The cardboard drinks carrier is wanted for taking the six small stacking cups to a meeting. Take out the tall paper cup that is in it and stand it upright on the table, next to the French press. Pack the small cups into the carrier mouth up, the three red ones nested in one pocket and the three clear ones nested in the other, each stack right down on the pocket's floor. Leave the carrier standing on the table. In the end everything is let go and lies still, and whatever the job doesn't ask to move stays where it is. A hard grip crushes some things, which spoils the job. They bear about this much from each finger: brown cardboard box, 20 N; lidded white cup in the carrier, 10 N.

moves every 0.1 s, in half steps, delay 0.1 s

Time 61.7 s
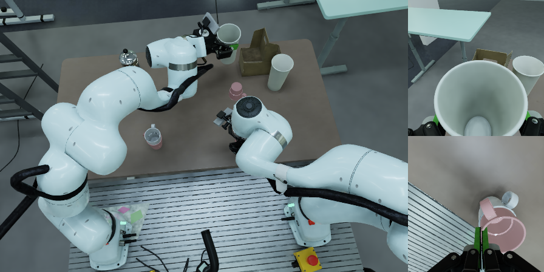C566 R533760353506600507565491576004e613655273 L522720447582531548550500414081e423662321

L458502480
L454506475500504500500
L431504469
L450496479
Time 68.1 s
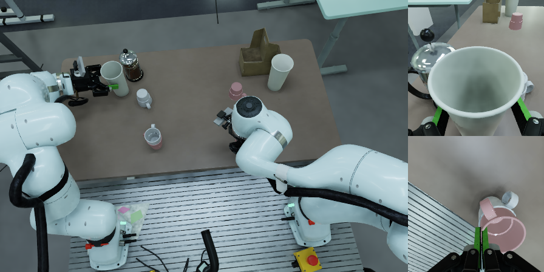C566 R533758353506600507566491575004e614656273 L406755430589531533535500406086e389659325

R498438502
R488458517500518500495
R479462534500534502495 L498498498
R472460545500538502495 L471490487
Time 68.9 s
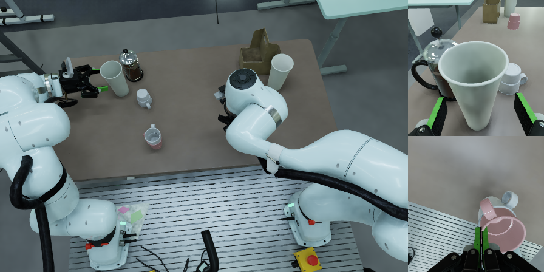C566 R528743362507600505587492549004e606653276 L397752426589531534535500406090e387658323

R479484528498522502495 L457486484
R481486528498522502495 L464468474
R479482528500532502495 L477460470
R482484524500522502495 L480466476
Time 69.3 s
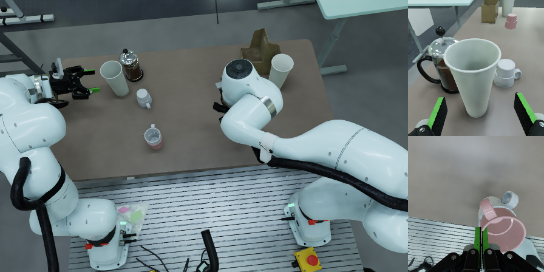C566 R525741367506600503595493531004e602652281 L389748422589531533535500406090e385658320

R482488522498520500495 L501462472
R484486525500526500495 L529460473
R481482526500524500495 L529452473
R483486527498522500495 L533456471
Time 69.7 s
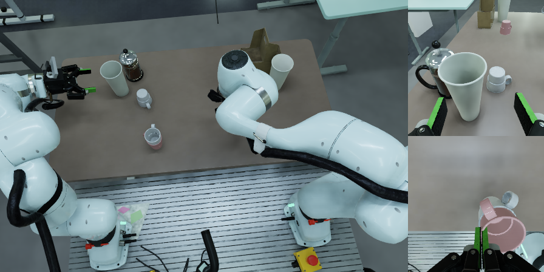C566 R522740372506600502599494514004e598650285 L390739417589531533535500406090e385654311

R484486525500524500495 L549470473
R481482526500524500495 L565470476
R486486517500514500495 L538478484
R483486527500516500495 L539492488
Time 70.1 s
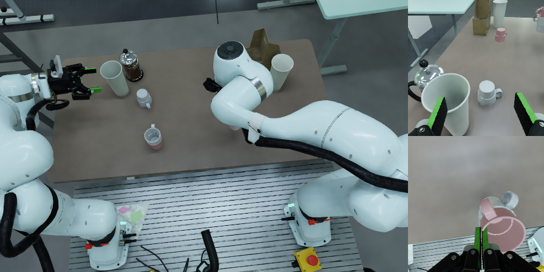C566 R519738377506600501600494498004e595649290 L400731412589531533535500406090e386650298

R479482534500522500495 L555502491500502500500
R472480545500524500495 L579498492
R481486532498516500495 L549496495
R481484530500516500495 L545500494
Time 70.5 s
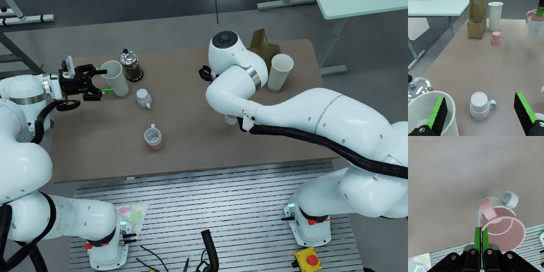C566 R515736384505600500598495483004e592649297 L411731410589531532534500406090e387649292

R479478532500522500495 L557502493500500500500
R474476546500524500495 L579502494
R481486534498516500495 L551500497
R483486529500516500495 L545500496
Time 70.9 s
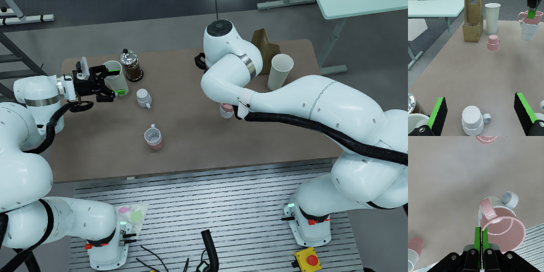C566 R511734390505600499595495469004e589649305 L423731408589532532533500406090e388649288

R481482528500522500495 L557500493500500500500
R478478540500524500495 L579502492
R483486531498516500495 L551502497
R486486525498516498495 L543502496500500500500
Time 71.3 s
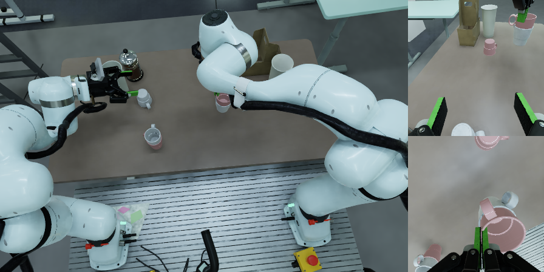C566 R508732397504600498590495456004e587650312 L435731407589532531533500406090e389649285

R484482523500522498495 L555502495
R481480534500524500495 L579502494
R487488527498516500495 L553502497
R490488521498516500495 L545500494500500500500
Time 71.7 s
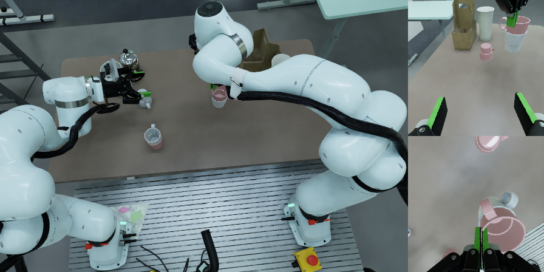C566 R505730401504600497582495444004e585651318 L447732406590532530532500405090e390649285

R486484521500522500495 L553500493
R483482527500524500495 L577502491
R488488521500516498495 L553504497
R490488519500516498495 L547502496500500500500
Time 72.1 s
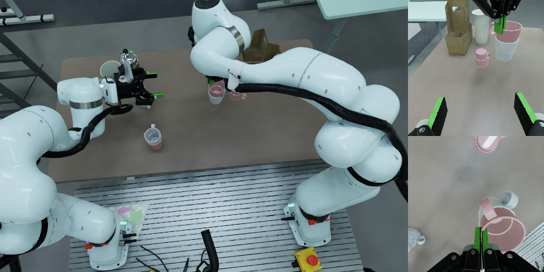C566 R502729406504600496573494432004e584652324 L459732405590533529531500405090e392648285

R490486517500522498495 L555502495
R490486521498522500495 L573502495
R492490517498516500495 L550502501
R493490513498516500495 L536500499500500500500
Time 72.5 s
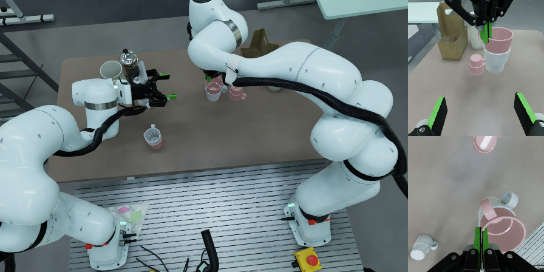C566 R500728409504600495563494423004e582654328 L471732403590533529530500405090e394648286

R493488509500516498495 L532502499
R495488512500514500495 L538504498
R497492510500512500495 L530502501
R497492508500510500495 L522500500
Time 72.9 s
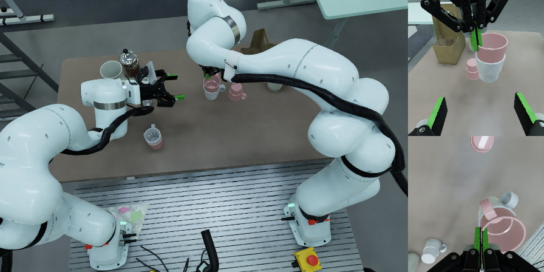C566 R499727411504600494555493417004e582654330 L478732402590533528530500405090e395648287

R495492506500508500495 L518500500
R497492506500506500495 L516502502
R499492506 L510502501
R497490510498518500495 L510502501500500502500
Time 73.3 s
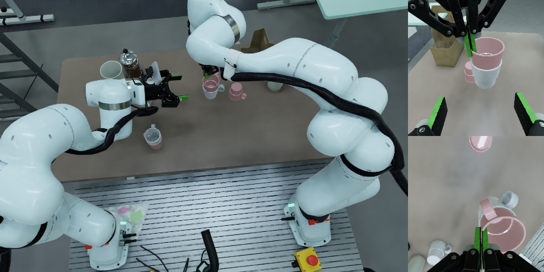C566 R499727411503600494551493414004e581655331 L481732402590533528530500405090e396648288

R493490513498532498495 L512502499
R493492511498524500495 L512500501
R495492508500524500495 L508502501498502502500
R499490506500534498495 L504502502
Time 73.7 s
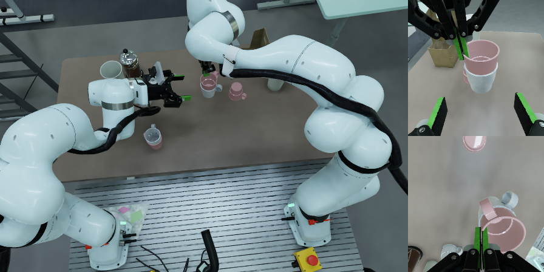C566 R498727413503600492535492407004e580656333 L483732402590534528529500404090e396648288

R500490504500522500495
R498492500
R500494502
R500494502
